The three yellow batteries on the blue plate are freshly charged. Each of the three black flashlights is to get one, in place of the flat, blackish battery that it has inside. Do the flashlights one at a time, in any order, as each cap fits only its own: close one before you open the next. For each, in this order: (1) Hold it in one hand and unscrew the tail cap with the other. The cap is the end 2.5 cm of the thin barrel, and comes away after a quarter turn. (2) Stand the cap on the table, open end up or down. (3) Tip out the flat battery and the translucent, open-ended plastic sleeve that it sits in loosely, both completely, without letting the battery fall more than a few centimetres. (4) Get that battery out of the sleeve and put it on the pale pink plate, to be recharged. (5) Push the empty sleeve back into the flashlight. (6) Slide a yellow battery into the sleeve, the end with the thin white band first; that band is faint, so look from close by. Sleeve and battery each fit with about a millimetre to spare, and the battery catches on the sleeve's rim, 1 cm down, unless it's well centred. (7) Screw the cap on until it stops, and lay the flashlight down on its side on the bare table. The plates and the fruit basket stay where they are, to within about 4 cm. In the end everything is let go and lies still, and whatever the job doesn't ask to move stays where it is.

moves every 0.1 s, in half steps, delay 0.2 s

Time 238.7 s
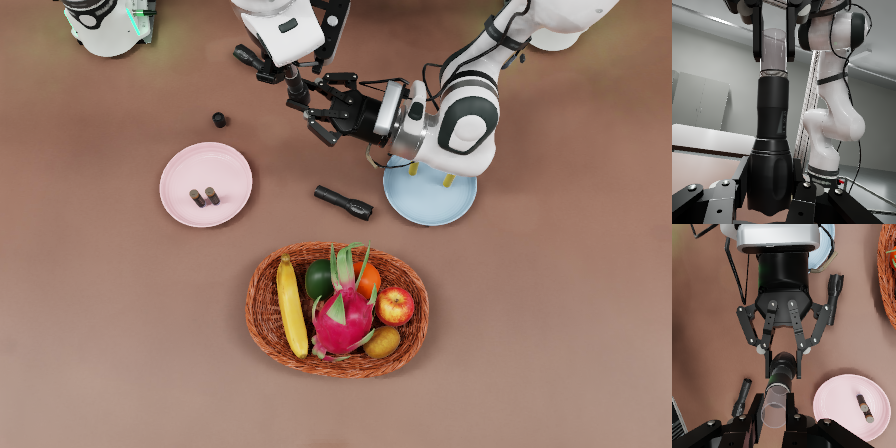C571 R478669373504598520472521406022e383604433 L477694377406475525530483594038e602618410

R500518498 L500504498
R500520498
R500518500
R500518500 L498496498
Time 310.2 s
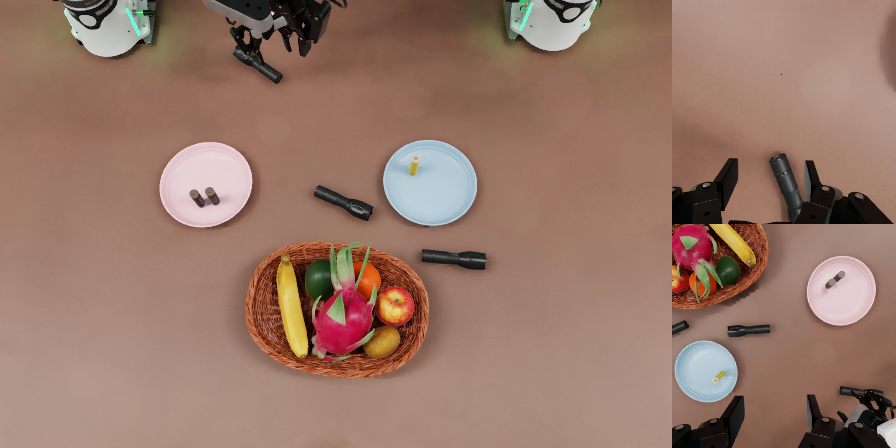C571 R479656373500600500412500548058e384600444 L462733427512598487414504449060e561622466

L424516568496468498500
L426520570498468498500
L430522568498470498500
L444526556500480498500
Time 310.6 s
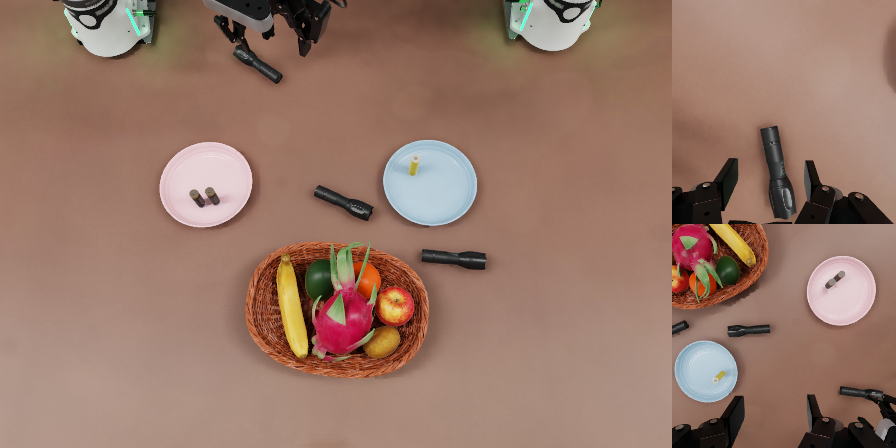C571 R479656373500600500412500548058e384600444 L453731434515598485425501434060e555629469

L454538546502486498500
L464546540504488498500
L470548536504490498500
L474546532504492498500
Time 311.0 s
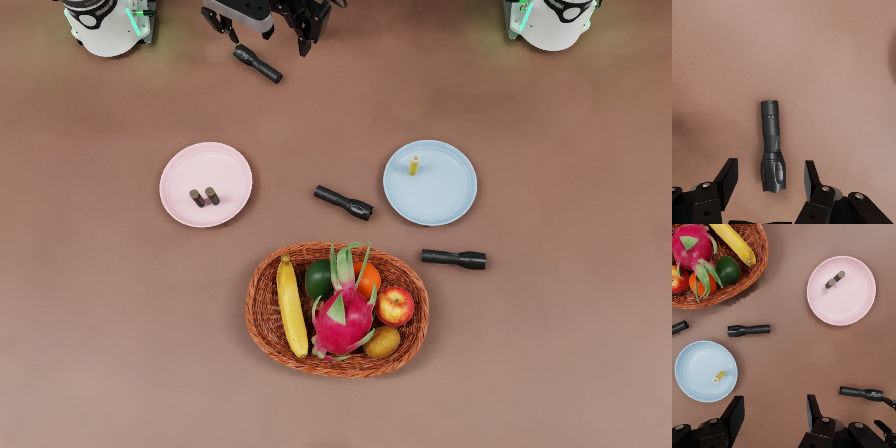C571 R479656373500600500412500548058e384600444 L446732440516597484433499426060e550637470

L476542530506494498500
L480538528506494498500
L482538528506494498500
L482538528506496498500
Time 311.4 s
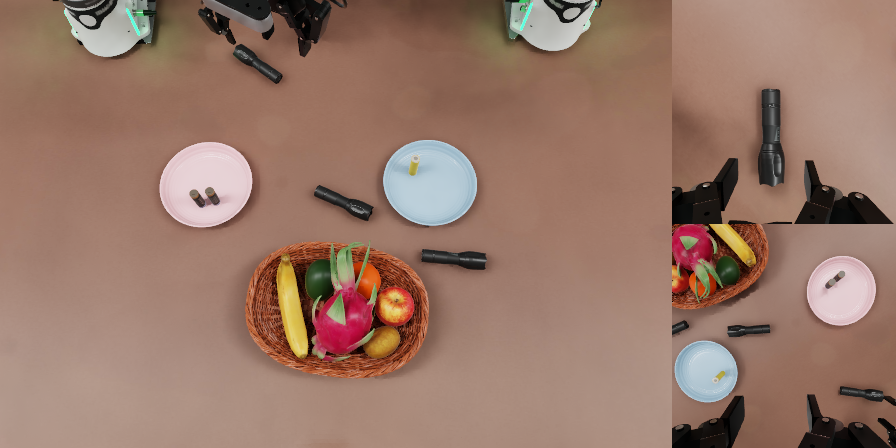C571 R479656373500600500412500548058e384600444 L443736442517597483436498423060e548642470

L484536528508496498500
L486532526508498498500
L490530522508498498500
L492526520508500498500
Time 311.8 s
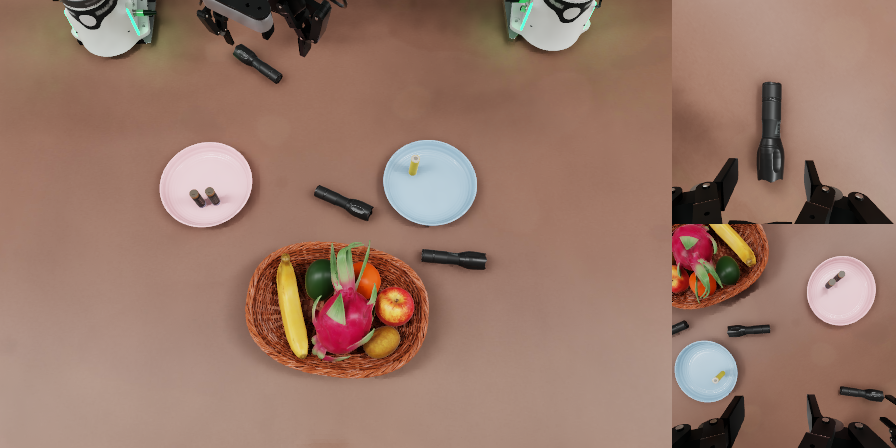C571 R479656373500600500412500548058e384600444 L442738444518597483438497421060e547645470

L494524520508500498500
L494522522508500498500
L496524522510500498500
L494522516508500498500
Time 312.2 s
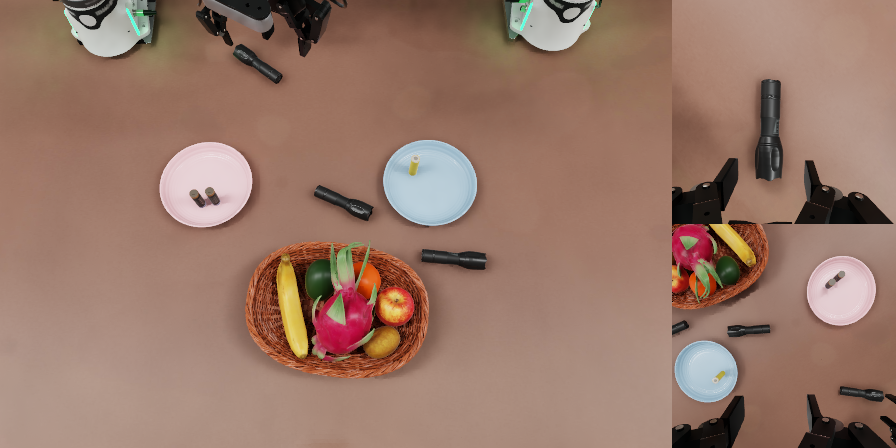C571 R479656373500600500412500548058e384600444 L441738444518597483439497421060e546647470

L496518508
L496510504
hold
L500494502
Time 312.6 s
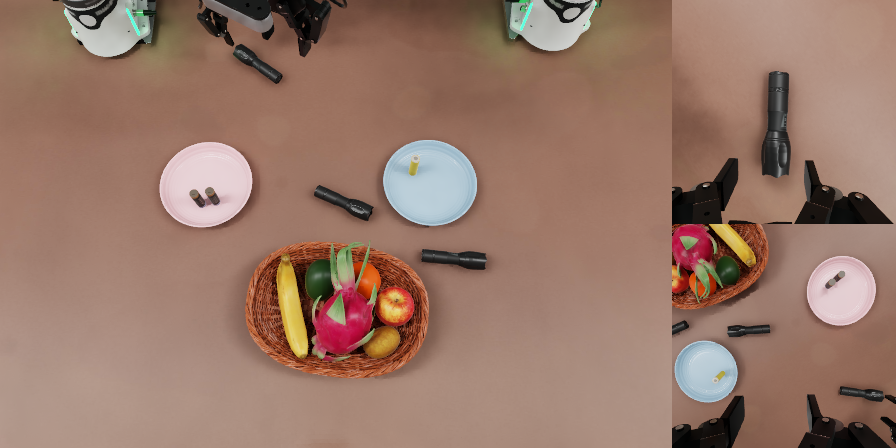C571 R479656373500600500412500548058e384600444 L441741446519597486440500420060e545649470

L502492502
L502494500
L504496500
L504498500
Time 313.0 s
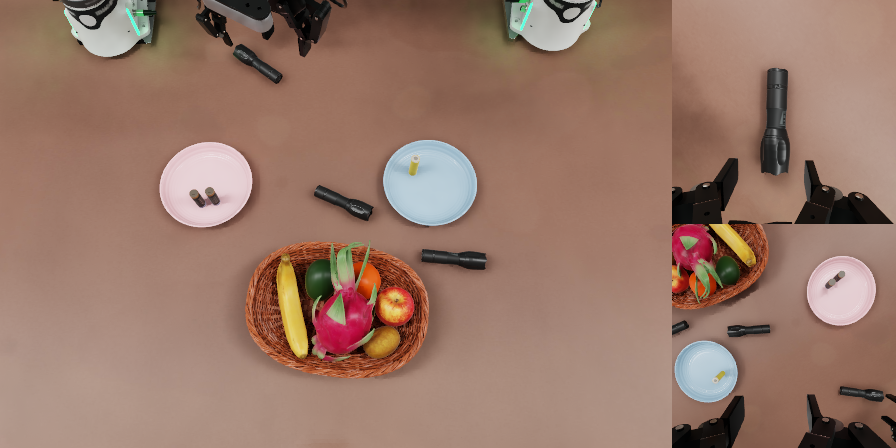C571 R479656373500600500412500548058e384600444 L440741446518597486439500421060e545651469

L504498502
L504498502
L504498502
L504498500
L504498500
L506526500
L506556498
L504554498
L498566496
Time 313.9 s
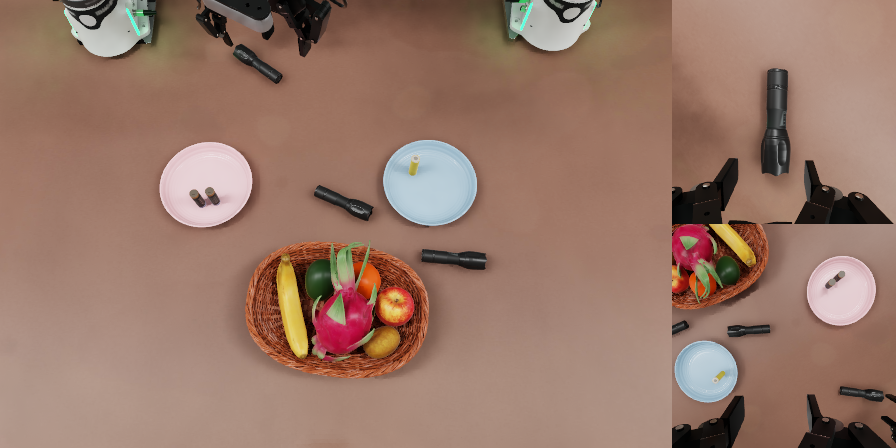C571 R479656373500600500412500548058e384600444 L441742446519597487439501421060e545651469

L494568494
L490568492
L490558492
L488550494
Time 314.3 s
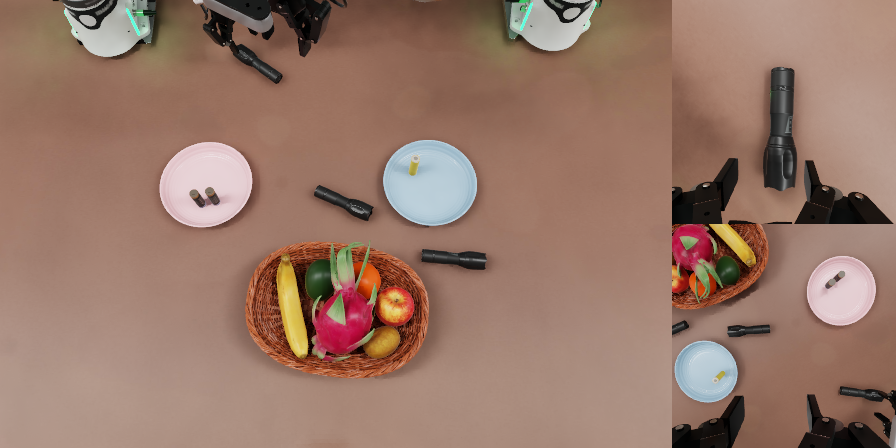C571 R479656373500600500412500548058e384600444 L442750447520597488439503421060e544652470

L488542494
L486538496
L486530496
L486530496
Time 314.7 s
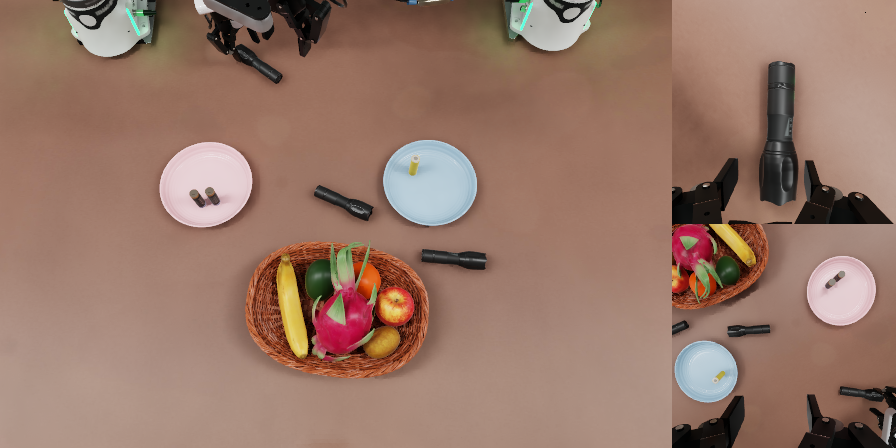C571 R479656373500600500412500548058e384600444 L443756446520597488439503421060e543655469

L486530494
L486532494
L486534494
L486532496
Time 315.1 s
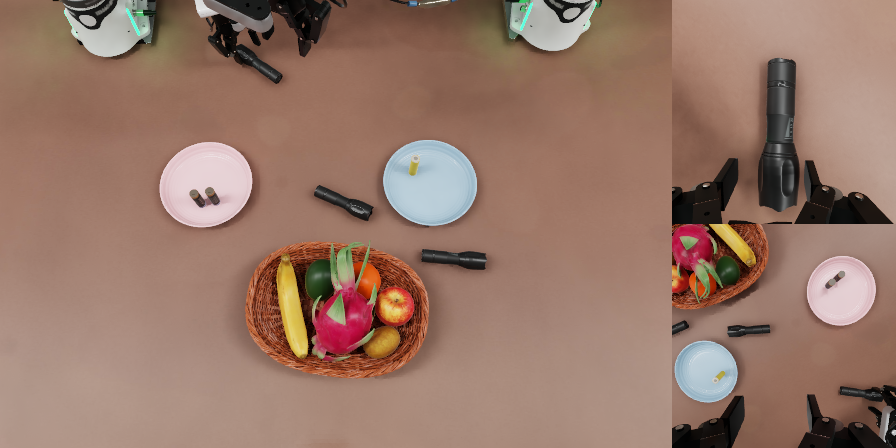C571 R479656373500600500412500548058e384600444 L443758446520597488439503421060e543656469

L486528496
L484522496
L484516496
L484514494496500506500
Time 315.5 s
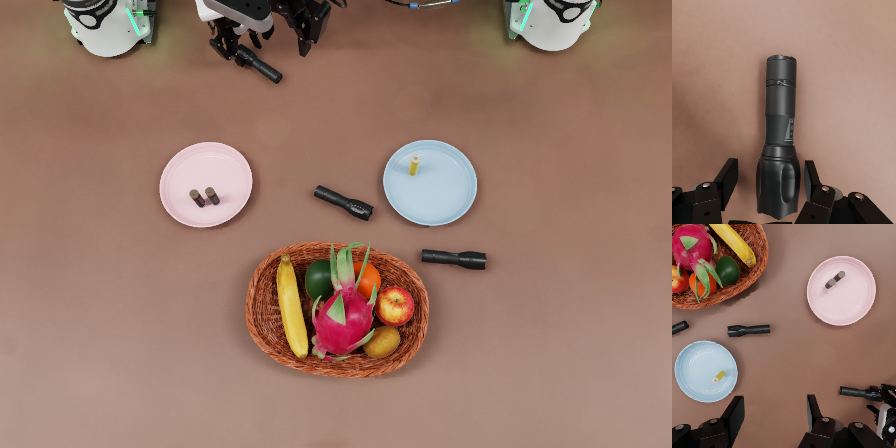C571 R479656373500600500412500548058e384600444 L443760446520597488439503421060e543657469

L484514494496500506500
L486514496
L490514496
L494510496
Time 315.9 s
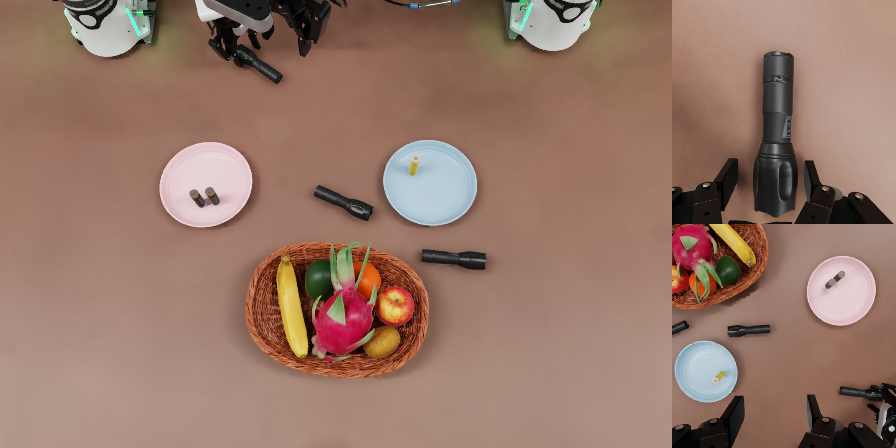C571 R479656373500600500412500548058e384600444 L442761446519597487439502421060e543657469

L496506498
L496500498
L496496500
L498496500
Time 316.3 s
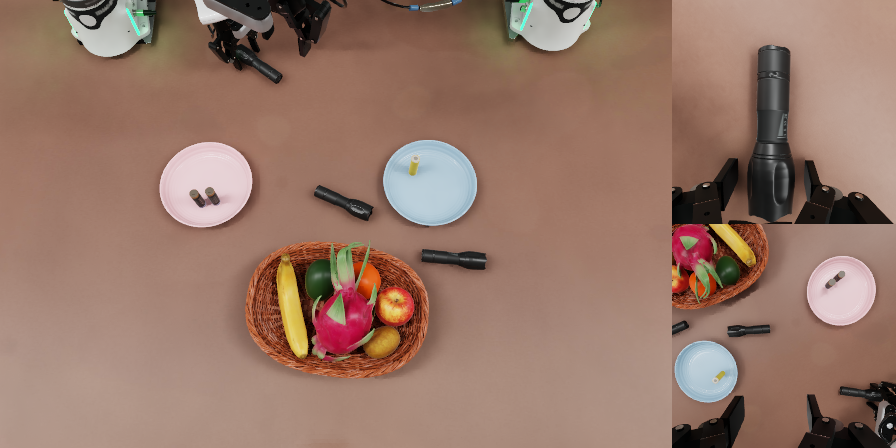C571 R479656373500600500412500548058e384600444 L442763446518597487439501421060e543658469

L498496500
hold
hold
hold
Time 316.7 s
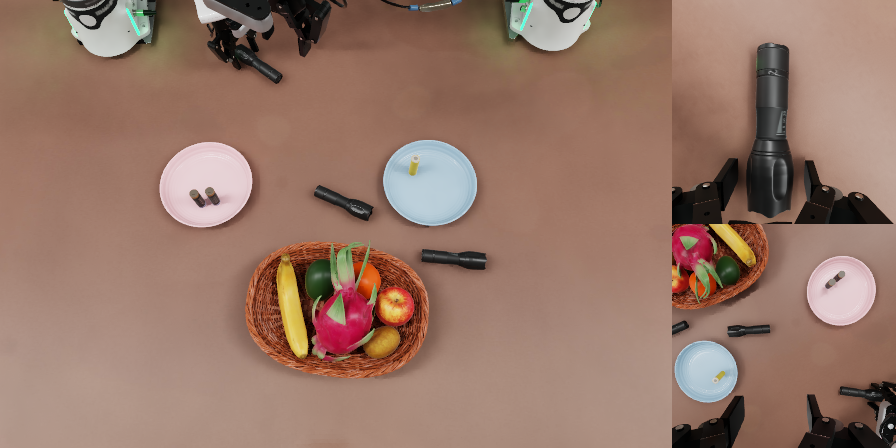C571 R479656373500600500412500548058e384600444 L441762446518598487439500421060e543658470

hold
hold
hold
hold
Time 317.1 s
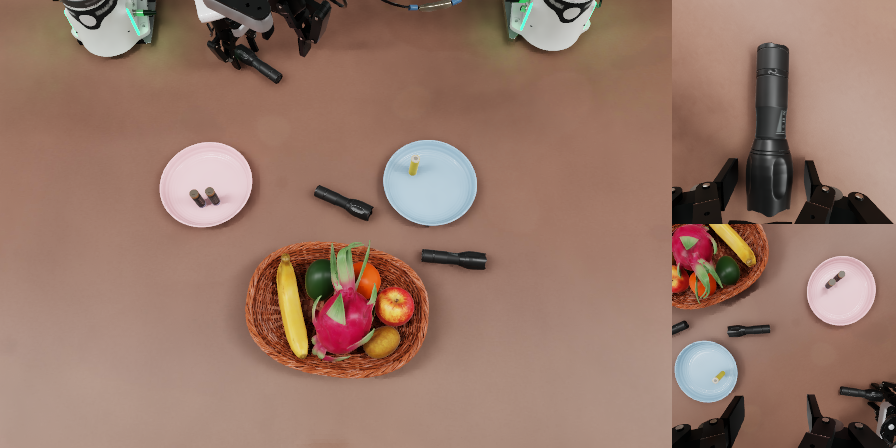C571 R479656373500600500412500548058e384600444 L441762446518597486439499421060e543658470

hold
L502498500502500498460
L502500500502500498460
L500500500502500500460
L498502498502500500460
L498502498502500500462
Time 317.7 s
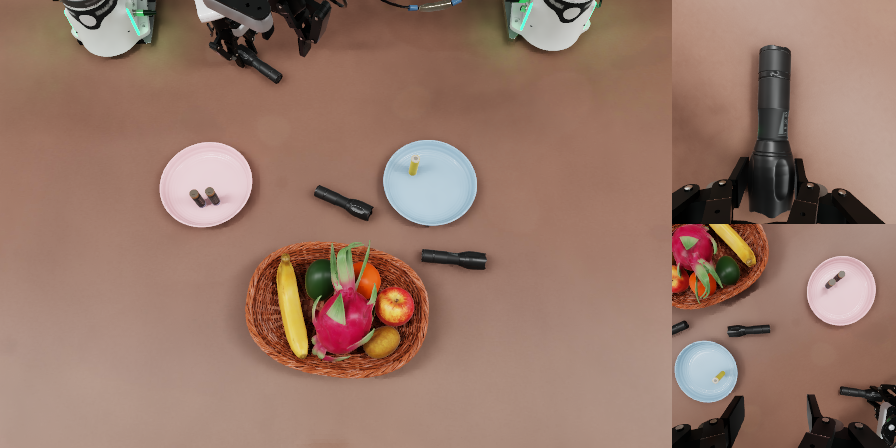C571 R479656373500600500412500548058e384600444 L441762446518597486439500421040e543659470

L498502498500500500462
L500502498500500500462
hold
hold
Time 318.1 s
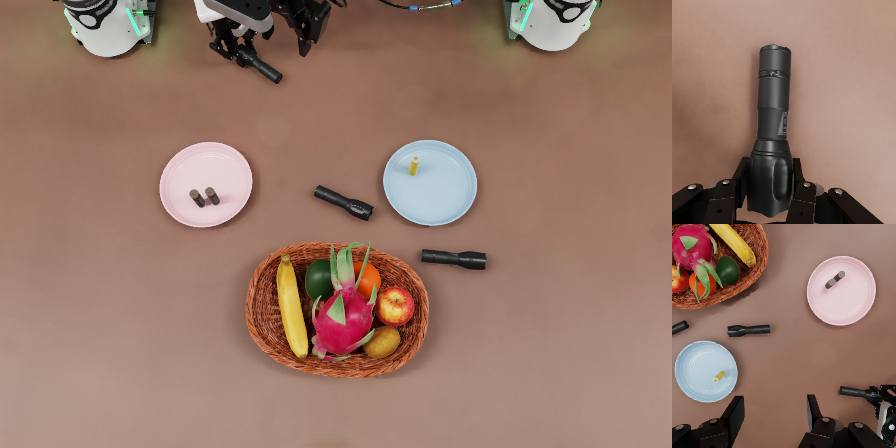C571 R479656373500600500412500548058e384600444 L441762446519597486439500421038e543659470

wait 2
R500508500500490500500 L502472498502502502490
R500518500500482500500 L502442496
R500524500500474500500 L504418496502504502490
R500534500500466500500 L512408494508518508490
R500538500500460500500 L524410492514532514490
R500542500500456500500 L540424486518542518490
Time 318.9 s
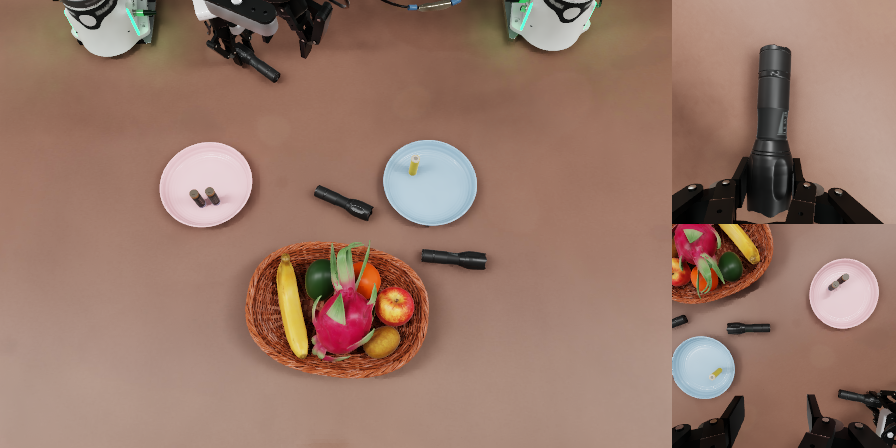C571 R479658373500600500409500541058e384600444 L440758445517598487439500421038e543656469

R498544500500454500500 L558436490520546520490
R498544500500452498500 L570446498520548520490
R498542500500452498500 L576452504520550522490
R498528500500466498500 L576454506518550524490
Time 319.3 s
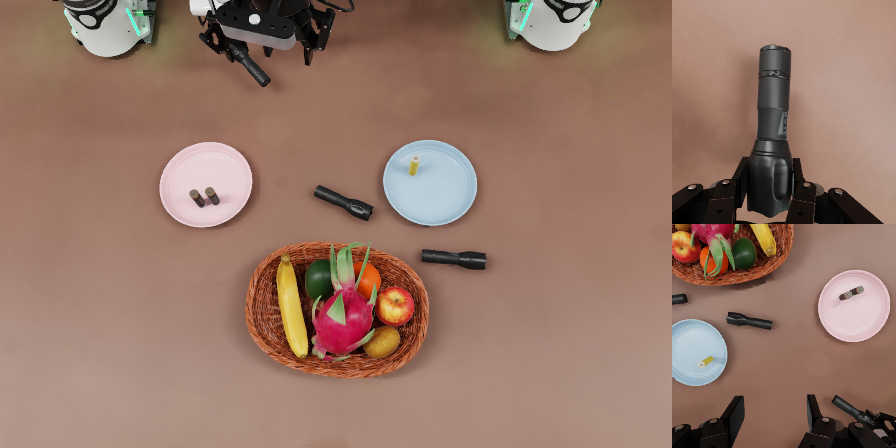C571 R479664373499600500402499521058e384600444 L439749439505599490425496433038e548643468

R498514502500480500500 L576456506518550526490
R498502502500490498500 L574456504516550526490
R498498500500494498500 L572456504514552528490
R498496498 L570456502510552530490
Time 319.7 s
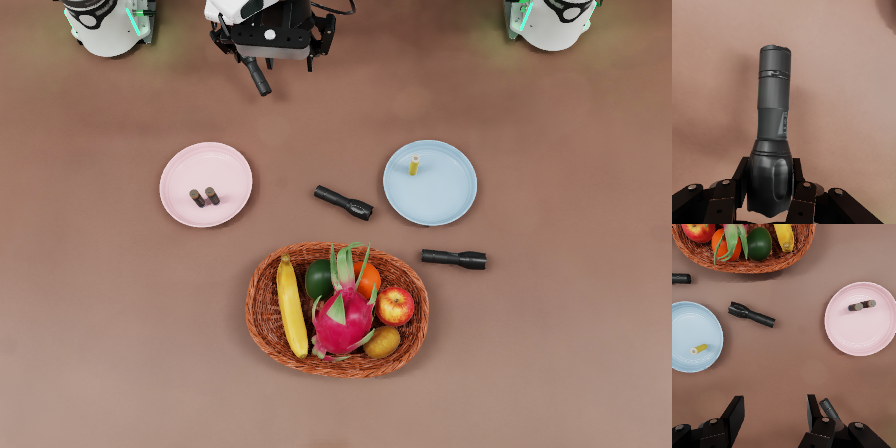C571 R479669373499600500400499506058e384600444 L445745435491600497413491452038e555628465

L568454502508550532490
L568454504504550532490
L566452504502550534490
L566452504500550534490
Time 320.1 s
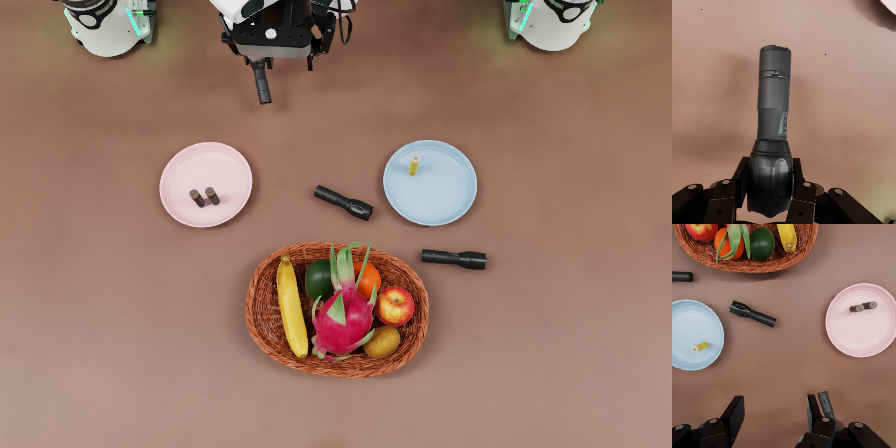C571 R479669373500600500400500504058e383600444 L451742430477597506406479472038e563619458

L564452502498550536490
L564450500494548536490
L562450498492548538490
L562450498488546538490
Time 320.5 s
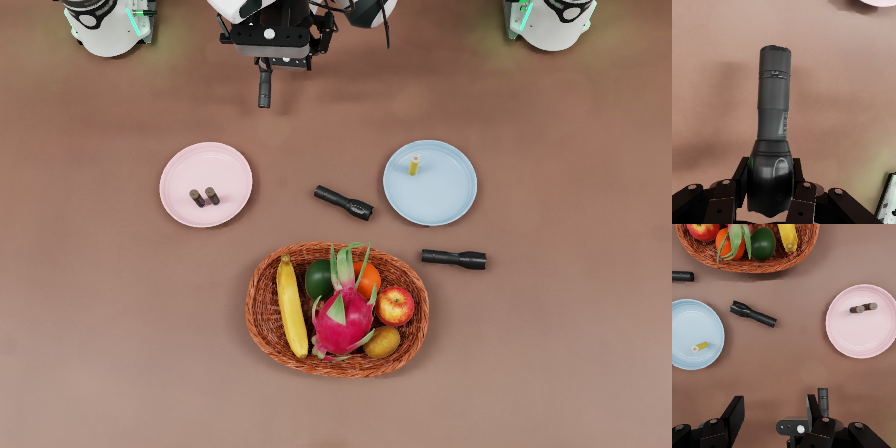C571 R479669373500600500400500504058e383600444 L457739427462591515407463493038e571613451

L560450498486546538490
L560452496484544538490
L558452494482542538490
L556452494480542538490
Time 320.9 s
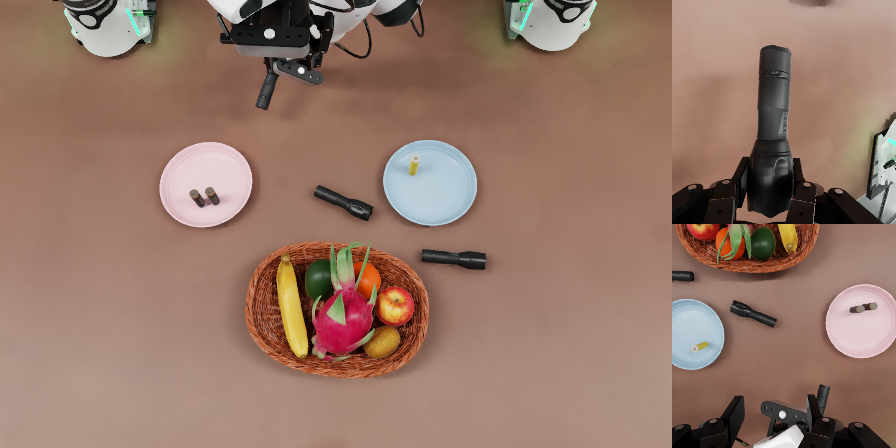C571 R479669373500600500400500504058e383600444 L463735422449583522417445512038e578609445

L554450496480542538490
L550448494480540540490
L548448492480540540490
L546448490478538542490
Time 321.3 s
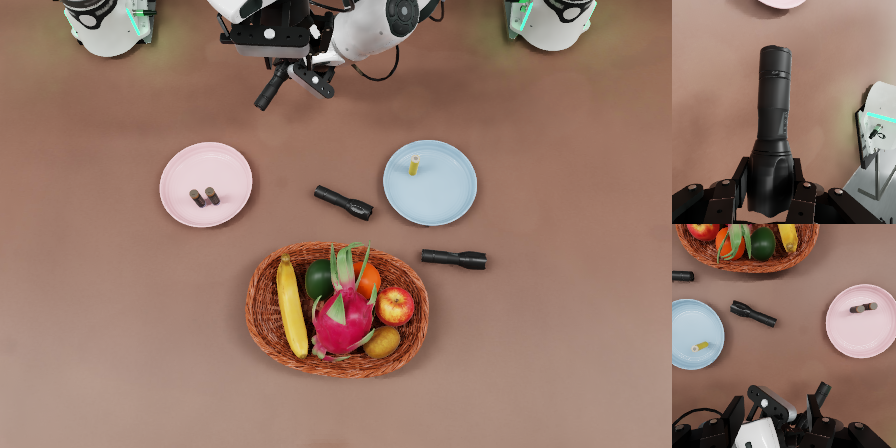C571 R479669373500600500400500504058e383600444 L468732417437573526433432530038e584607441

L542450490478536542490
L538452488476534542490
L536452488476532544490
L532454486474530544490e538488488
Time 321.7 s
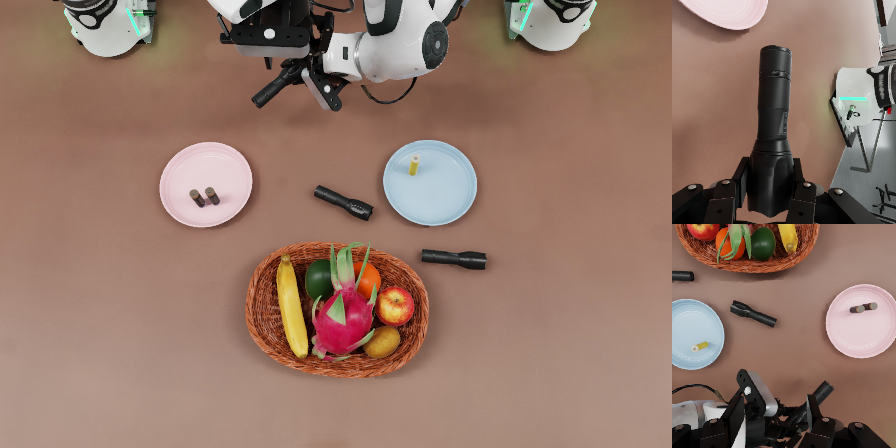C571 R479669373500600500400500504058e383600444 L472727411427561532456423546038e588606438

L528456484474528544490
L522458484474526544490
L516462484474524546490
L508468486474522546490
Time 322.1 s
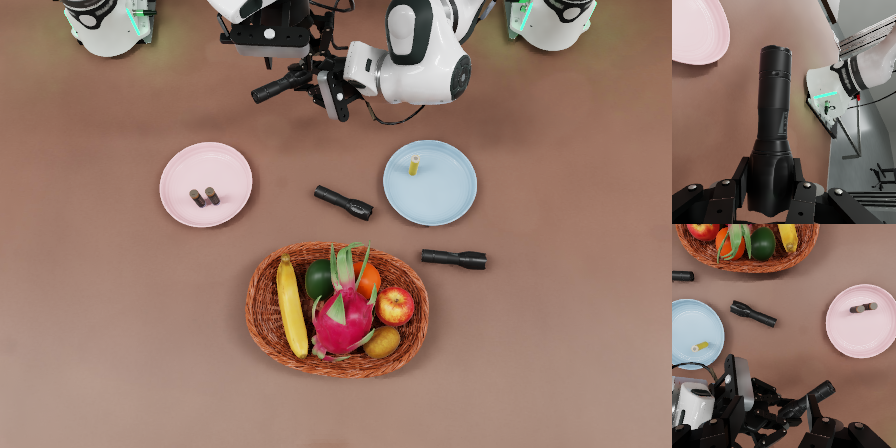C571 R479669373500600500400500504058e383600444 L475722404420547536481422559038e592606433

L502472484472522546490
L498472478472520546490
L496472474472518548490
L494472472472514548490
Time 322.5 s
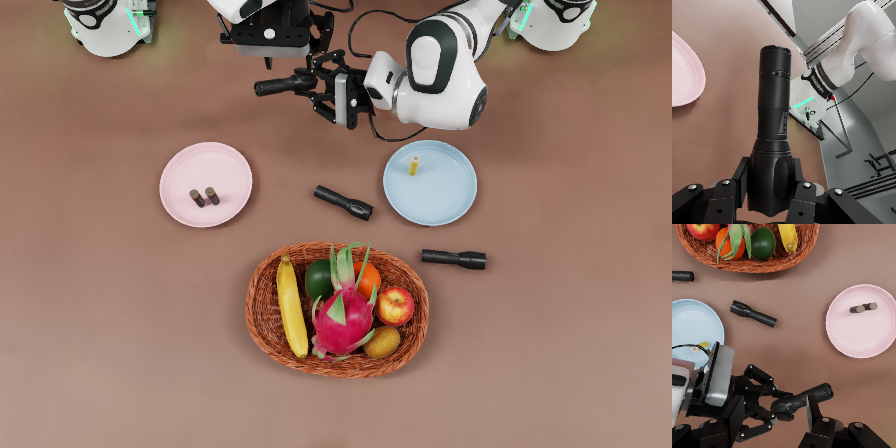C571 R479669373500600500400500504058e383600444 L477717398414533539505428569038e594608428

L494472472472514548490
L494472472472512548490
L494470474472510548490
L494470472472508550490
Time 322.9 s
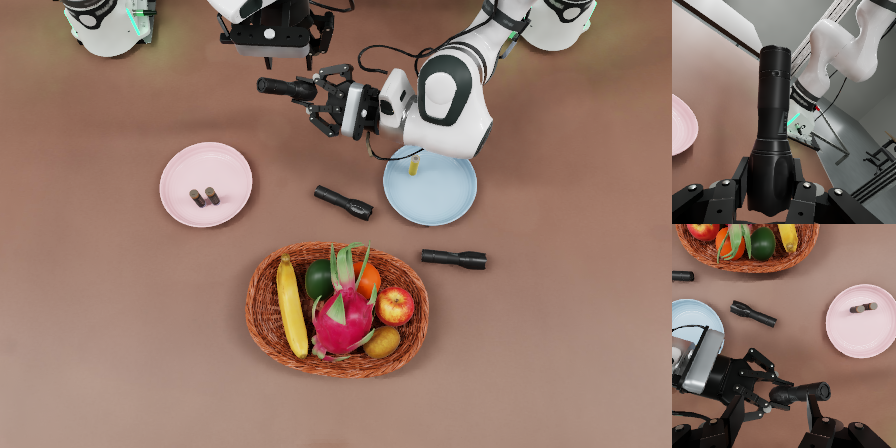C571 R479669373500600500400500504058e383600444 L477714391411517542525442577038e594612420

L494470474474506550490
L492470474474504550490
L492470474474502550490
L492470476474500546490
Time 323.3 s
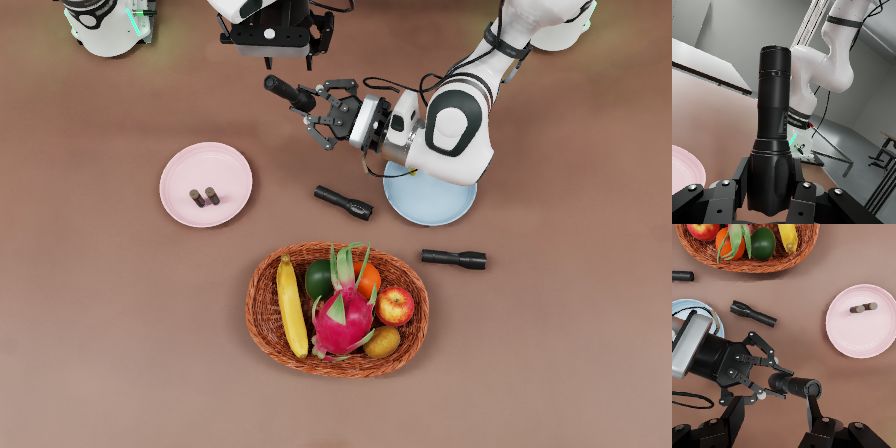C571 R479669373500600500400500504058e383600444 L477710384410501543539461583038e594619413

L492472482478500542490
L492474488480500536490
L490478500486502524490
L490480506490502520490
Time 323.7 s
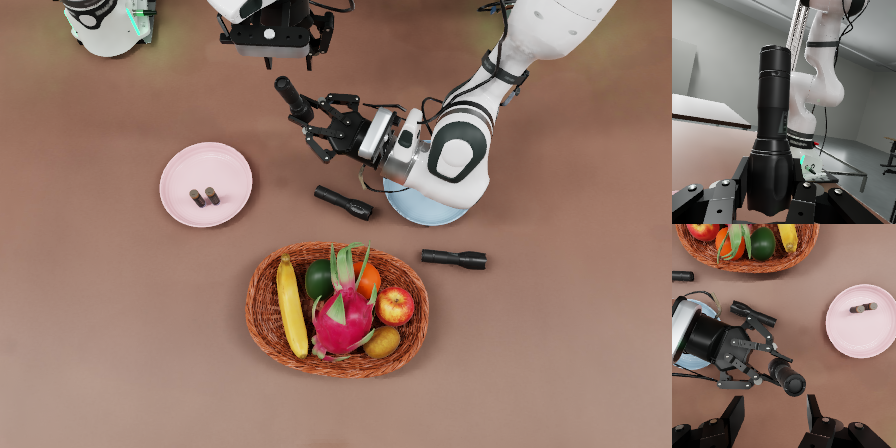C571 R479669373500600500400500504058e383600444 L477707377411486543545481587038e595626406

L490478508490500518490
L492478510490500520490
L494478508490500520490
L494478506490500522490
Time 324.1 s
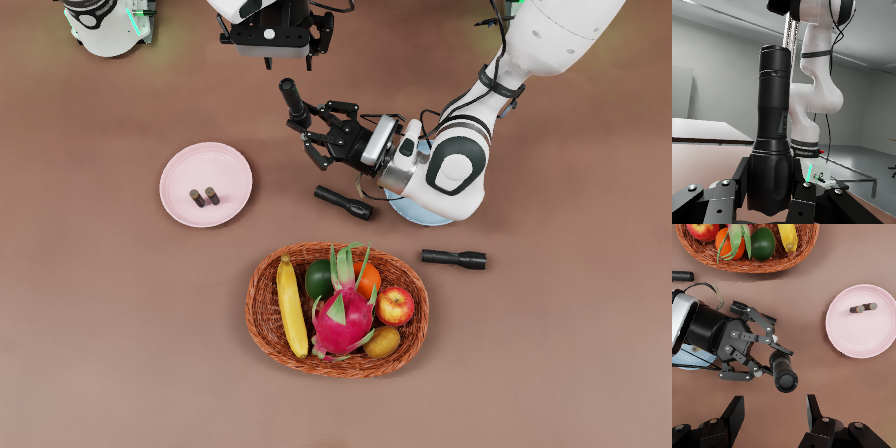C571 R479669373500600500400500504058e383600444 L477706374412479543545491589038e594630403

L494480508492500518490
L494484512496500512490
L492484518498502508490
L492484522
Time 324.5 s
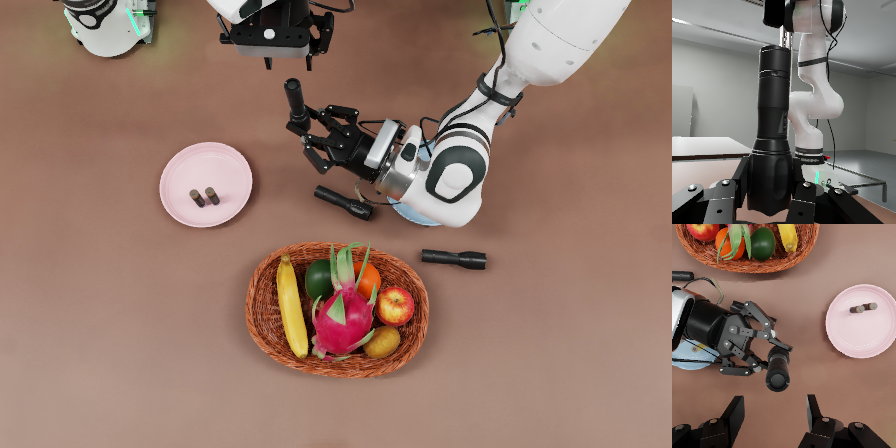C571 R479669373500600500400500504058e383600444 L477705372413475543544498590038e594633401

L492482526
L492484526
L494486524
L498492518
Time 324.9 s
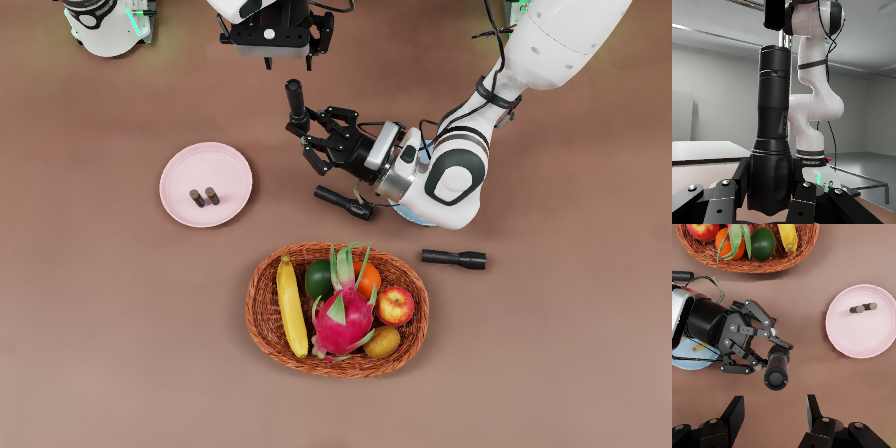C571 R479669373500600500400500504058e383600444 L477704371414473543545500590038e594634400

L502496512
L506500506
L506500504
L506498502
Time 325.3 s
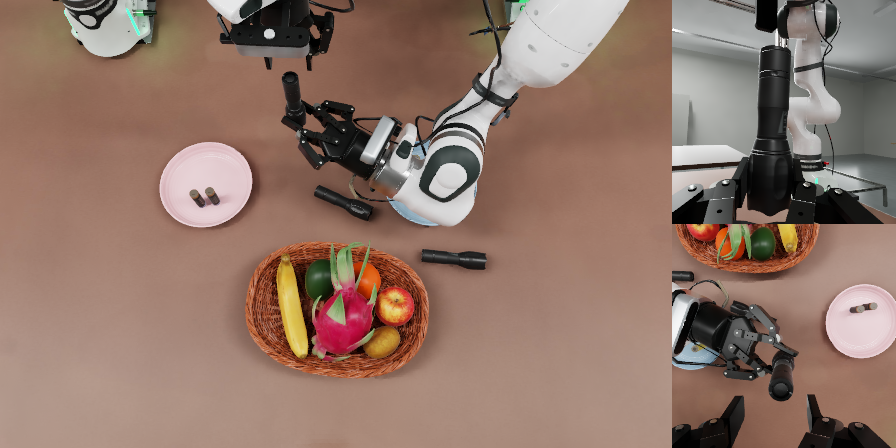C571 R479669373500600500400500504058e383600444 L475703374415472544545501589038e594634400

L504496502
L502494502
L500494502
L500496502
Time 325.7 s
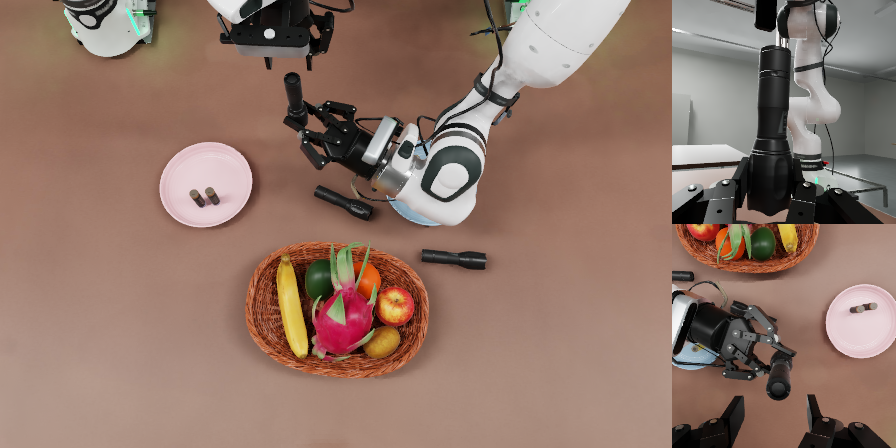C571 R479669373500600500400500504058e383600444 L476703374414472543545500589038e594634400

hold
hold
L498504500
L498504500
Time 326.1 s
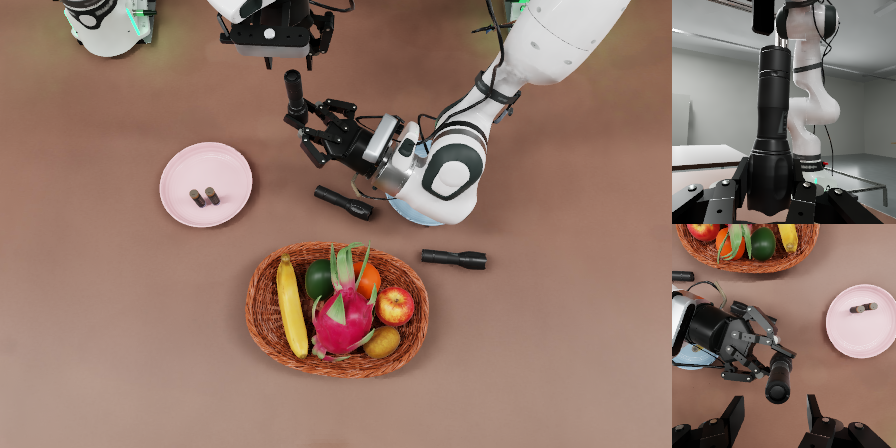C571 R479669373500600500400500504058e383600444 L476702374415472544545501589038e594633401

L498504498
L498504498
L498504498
L498504498
L498504498
R500520504498500502500
R500536508
R500544508
R498550504
R496548502
R494542500
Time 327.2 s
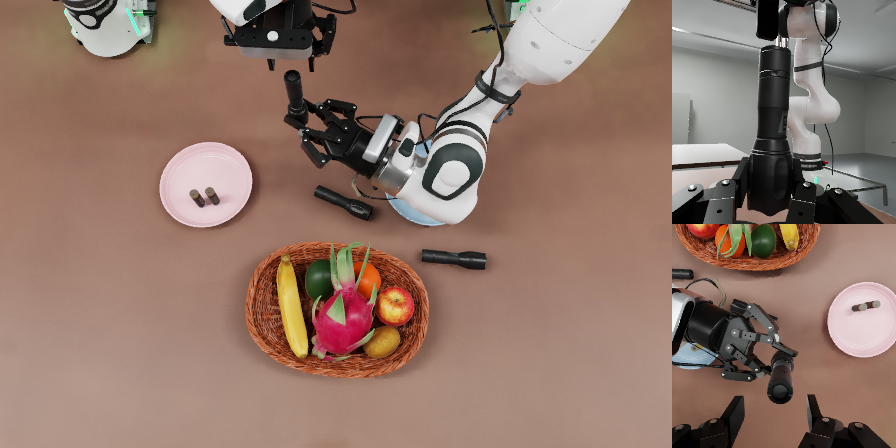C571 R479672374500600500400500504058e383600445 L476703374414472544545500589038e594633401

R494532500
R494528500
R494526498
R494528498
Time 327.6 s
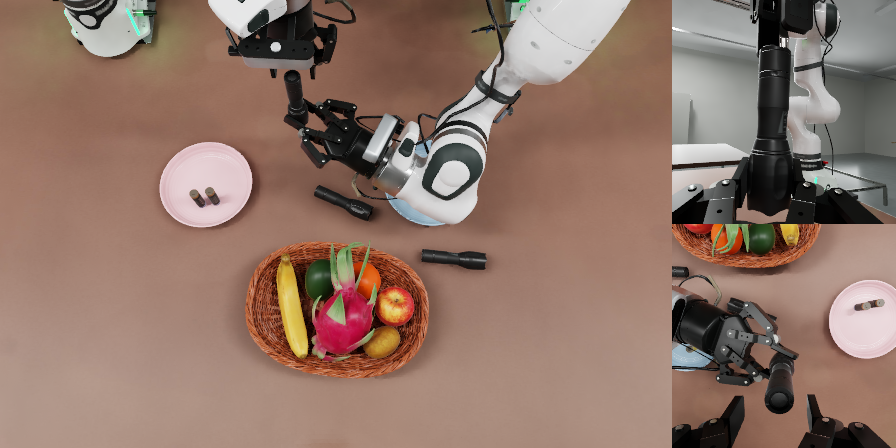C571 R479676374500600501400500504058e383600445 L476703374414472544545500589038e594633401

R494530498
R494530498
R494524498
R494518498
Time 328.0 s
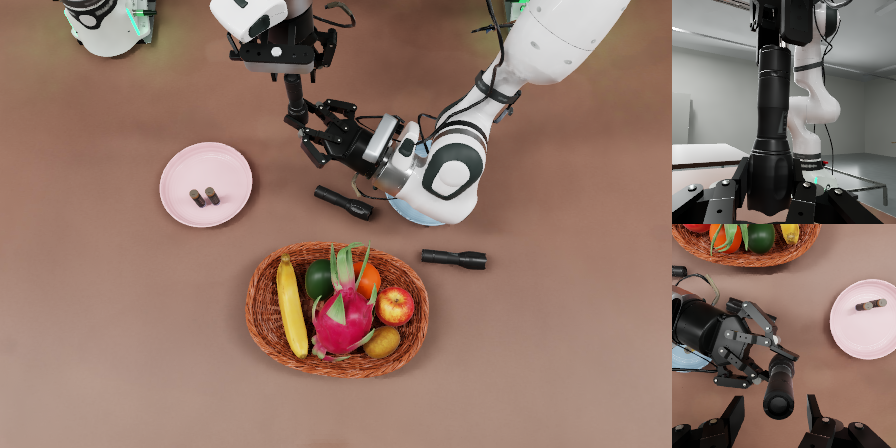C571 R479679374500600500400500504058e383600445 L476703374414472543545500589038e594633401

R494512498
R496510498
R494510498
R494506498
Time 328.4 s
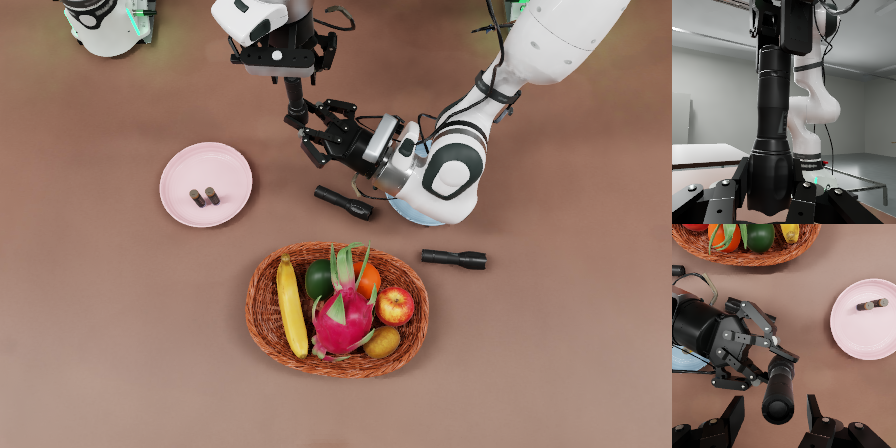C571 R479680374500600500400500504058e383600444 L476703374414472543545500589038e594633401

R494504498
R496500498
R496496498
R496496498
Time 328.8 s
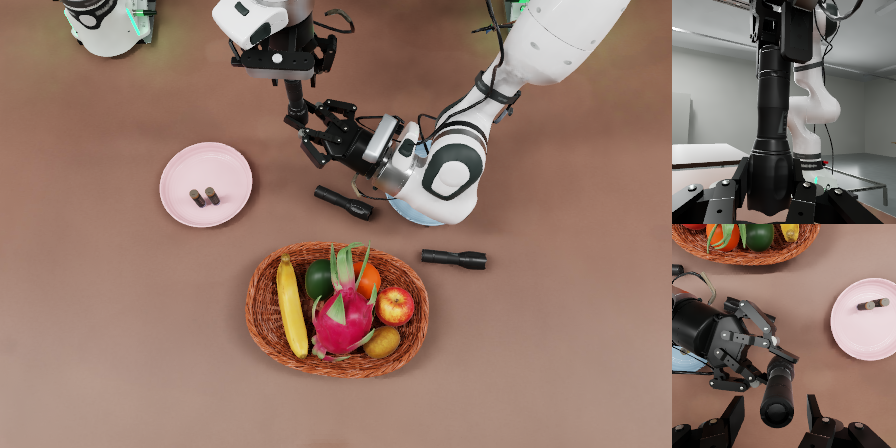C571 R479682374500600500400500504058e383600444 L476703374414472543545500589038e594633401

R496496498
R496496498
R496496498
R498496500
R498496500
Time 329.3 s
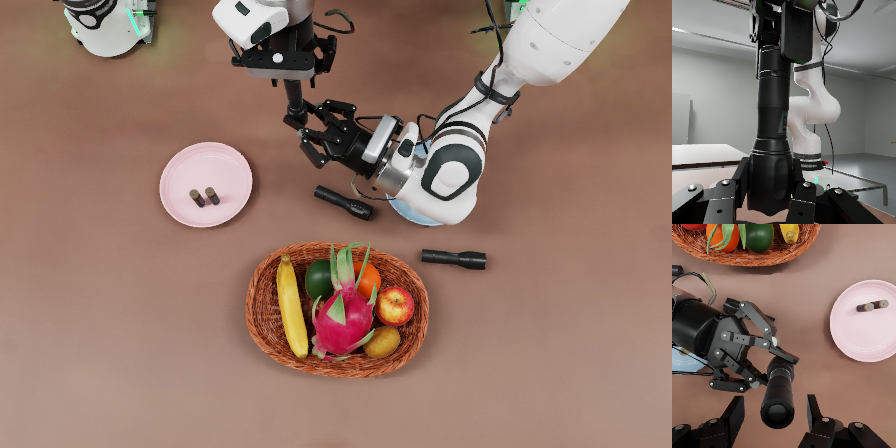C571 R479682374499600500400499504058e383600444 L476703374414472544545501589038e594633401

R498496502
hold
hold
hold
hold
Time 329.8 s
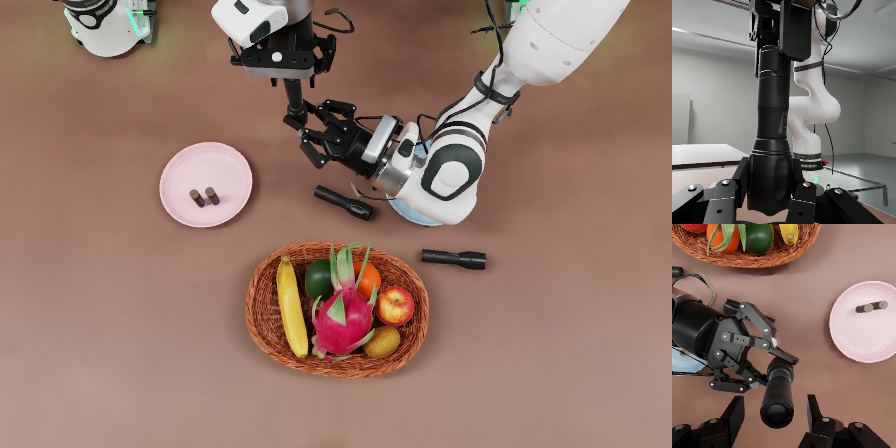C571 R479681374499600499400500504058e383600445 L476703374414472544545500589038e594633401

hold
hold
R498502502500500502460
R498502502500500502460
R498502502500500502460
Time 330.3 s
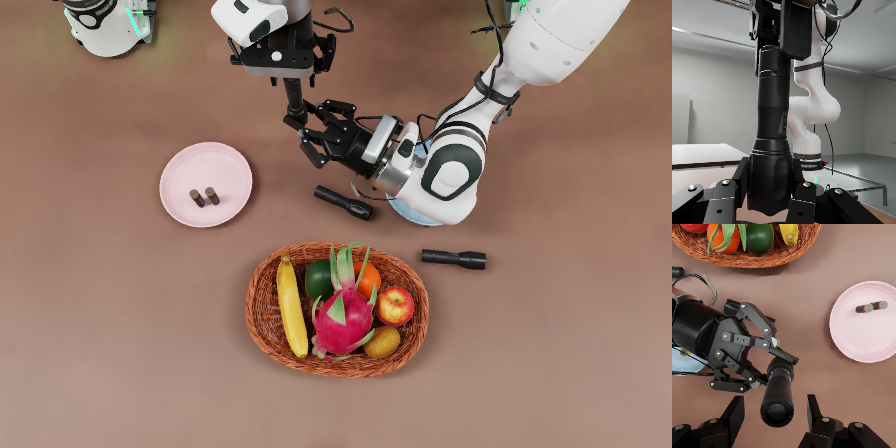C571 R479681374500600499400500504057e383600445 L476703374414472544545500589038e594633401

R500500502500500500462
R500500502500500500473
R500500502500500500473
R500500502500500500473
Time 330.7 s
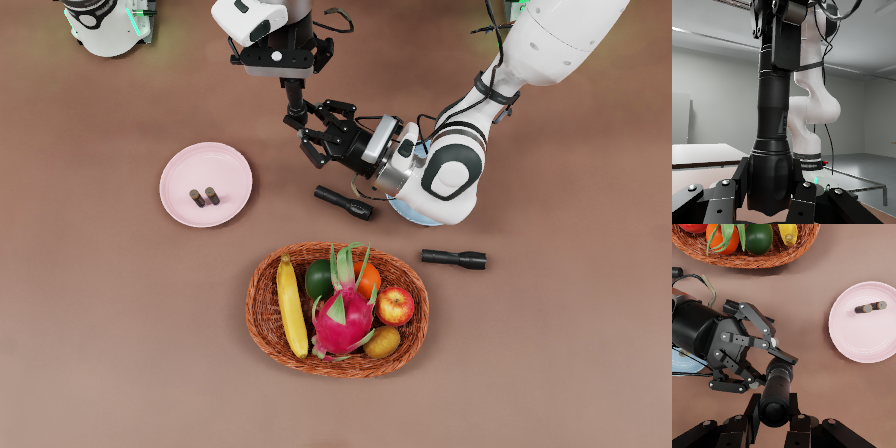C571 R479681374499600499400499504027e383600445 L476703374414472544545500589038e594633401

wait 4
R500500500500452502490
R500500500500406502490
R500500500502366502490
R500500500504350502490
R500500500504348502490
